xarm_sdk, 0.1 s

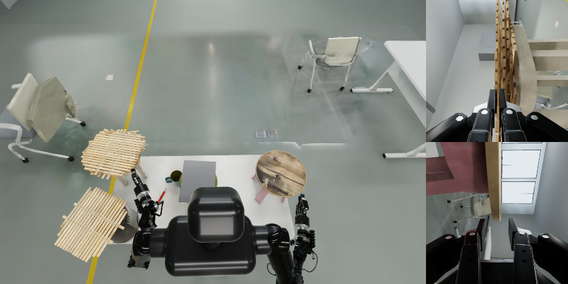R 252 -527 250, 97 -24 -5, 5 -2 100, 31. L 417 443 283, 88 48 1, 1 1 -100, 7. Camera -95 5 1431, 52 -3 -85, -2 -100 2
right.set_servo_cartesian([251.6, -527.0, 250.5, 92.8, -0.2, 76.1])
right.set_gripper_position(301)
left.set_servo_cartesian([416.5, 442.5, 282.6, -89.2, 0.5, -61.3])
left.set_gripper_position(69)

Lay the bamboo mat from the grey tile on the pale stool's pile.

right.set_servo_cartesian([251.4, -527.0, 250.2, 92.8, -0.3, 76.0])
right.set_gripper_position(310)
left.set_servo_cartesian([417.5, 441.5, 277.6, -90.1, 0.2, -61.3])
left.set_gripper_position(215)
